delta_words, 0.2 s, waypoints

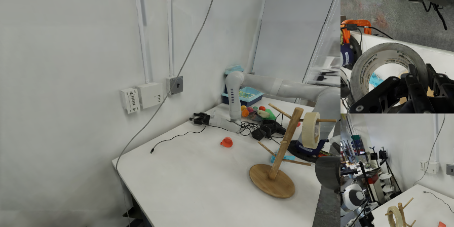R 485 404 263, 37 85 38, -60 53 -60, 20. Camera 560, -2 45 89, 100 5 0

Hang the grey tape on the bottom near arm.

R left 6 up 3 away 12 tipaway 1 cw 5 tipleft 5 close 19
